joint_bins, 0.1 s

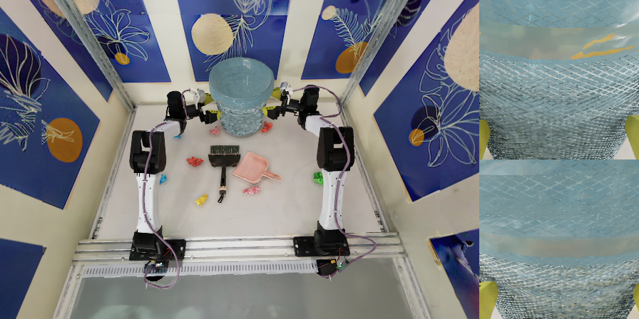R joints 1 136 101 29 -68 -5, 581 -137 185, 35 93 -5, 94 -35 -1, 96. L joints -6 141 104 32 65 2, 584 91 161, 32 -94 -6, -94 -33 7, 97. Camera -108 -5 846, 51 0 -86, -2 -100 -1

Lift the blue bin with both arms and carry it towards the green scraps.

127 125 129 122 130 127 254 130 125 129 123 129 127 255
